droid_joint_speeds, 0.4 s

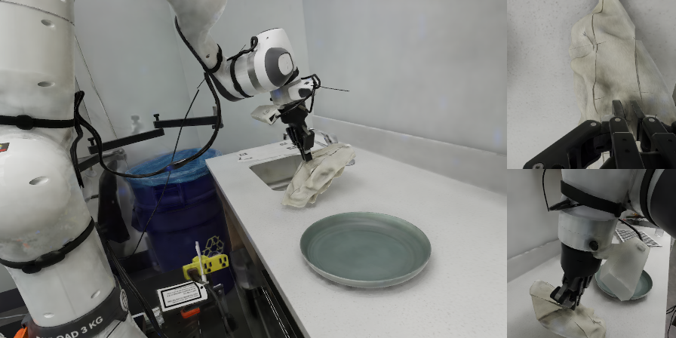R joints 15 17 18 -118 -17 143 43, 544 321 140, 18 1 -98, -1 100 1, 12. Camera 187 -449 404, 23 92 -31, 94 -30 -16

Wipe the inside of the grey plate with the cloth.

[0.02, 0.25, -0.03, 0.02, -0.11, 0.19, 0.09, 0.99]
